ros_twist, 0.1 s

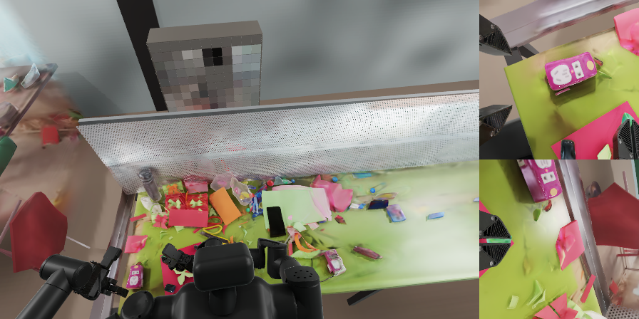R 310 307 42, 37 71 -61, 89 -46 0, 6. L 144 454 149, 3 -1 -100, -30 -95 0, 65. Camera -117 -53 1264, 63 -2 -77, -7 -100 -3

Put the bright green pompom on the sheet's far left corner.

right_twist: {linear: {x: -0.003, y: 0.002, z: -0.009}, angular: {x: 0.00, y: 0.00, z: 0.00}}
right_gripper: {position: 0.005}
left_twist: {linear: {x: 0.000, y: 0.000, z: 0.000}, angular: {x: 0.00, y: 0.00, z: 0.00}}
left_gripper: {position: 0.066}
